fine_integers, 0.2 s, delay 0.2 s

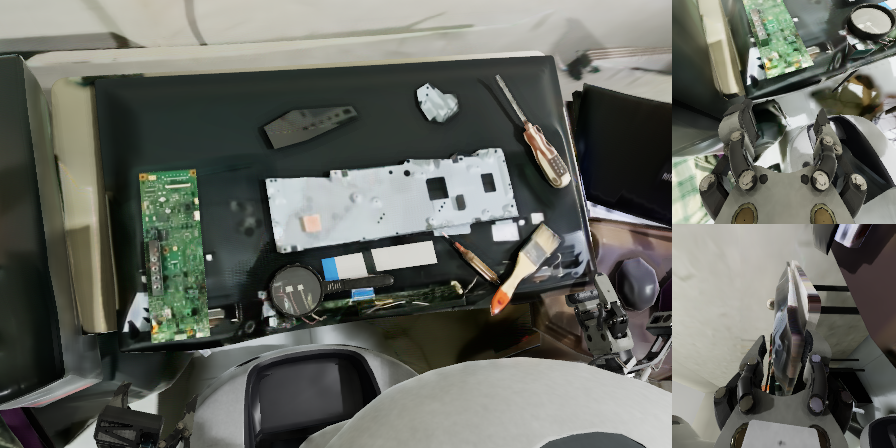R 185 -402 34, 100 6 -3, -2 -5 -100, 51. L 117 268 56, 81 -28 -52, -33 -94 0, 77. Camera 177 179 911, 16 -20 -97, -14 -97 18
18538,-40151,3369,-12954,11566,-11849,5057,11683,26841,5591,25687,-4367,14498,7750

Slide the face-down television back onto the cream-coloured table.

19388,-39351,4141,-12893,11287,-12038,1103,11614,26863,5569,25712,-4346,14460,7817
